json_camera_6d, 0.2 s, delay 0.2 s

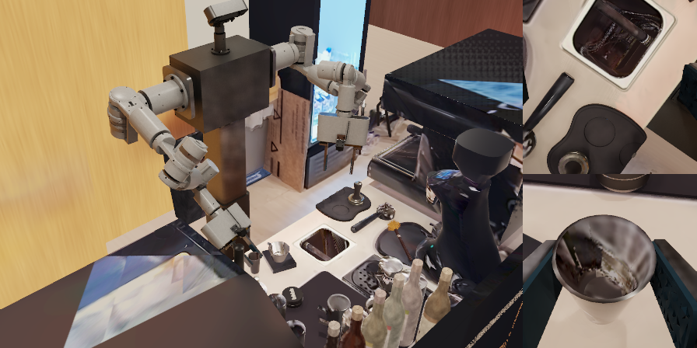R -24 273 1740, 64 76 -10, -62 44 -65, 41. L 255 -19 1790, -5 94 35, -97 -12 19, 78. Base. Camera 1282, 0 -83 -56
{"right": {"position": [-0.024, 0.273, 1.740], "rotation": [0.452, -0.479, -0.753, -0.618, 0.440, -0.651], "gripper": 0.041}, "left": {"position": [0.255, -0.019, 1.790], "rotation": [-0.219, 0.330, -0.918, -0.974, -0.125, 0.187], "gripper": 0.078}, "base": [0.000, 0.000, 0.000]}

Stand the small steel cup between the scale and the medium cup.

{"right": {"position": [-0.024, 0.283, 1.745], "rotation": [0.442, -0.469, -0.765, -0.629, 0.446, -0.637], "gripper": 0.000}, "left": {"position": [0.255, -0.019, 1.790], "rotation": [-0.219, 0.329, -0.918, -0.974, -0.125, 0.187], "gripper": 0.078}, "base": [0.000, 0.000, 0.000]}
